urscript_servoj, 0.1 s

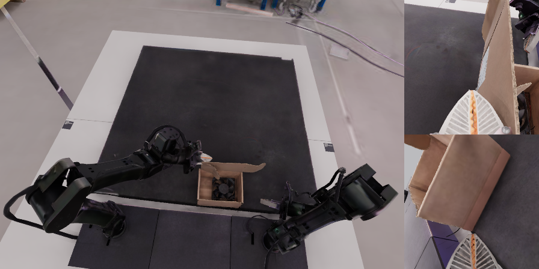R joints -50 114 31 -66 -47 -100, 136 -259 61, 27 90 -35, 46 -44 -77, 0. L joints -38 80 36 17 36 17, 238 -31 184, 18 -91 -38, -98 -20 1, 0. Camera -99 -18 885, 53 2 -85, 8 -100 3
servoj([-0.8724, 1.9861, 0.5378, -1.1456, -0.8271, -1.7519]) # right
rq_move(255) # right
servoj([-0.6560, 1.4039, 0.6271, 0.2963, 0.6250, 0.2956]) # left
rq_move(255) # left

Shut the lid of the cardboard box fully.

servoj([-0.8724, 1.9861, 0.5378, -1.1446, -0.8271, -1.7519]) # right
servoj([-0.8485, 1.2347, 0.4694, 0.3019, 0.3241, 0.1738]) # left
